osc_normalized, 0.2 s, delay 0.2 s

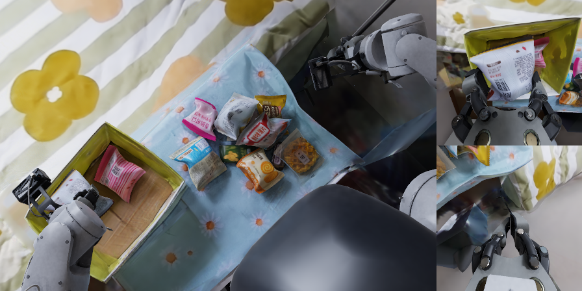R 327 -442 206, 38 3 -93, 86 -37 34, 0. L 466 234 211, 37 4 -93, 9 -100 0, 91. Camera 223 29 1179, 14 -12 -98, -66 -75 0

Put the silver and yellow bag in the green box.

[0.004, 0.002, 0.003, 0.005, -0.005, -0.003, 1.00, 0.017, 0.028, -0.182, -0.002, 0.004, -0.008, -0.45]
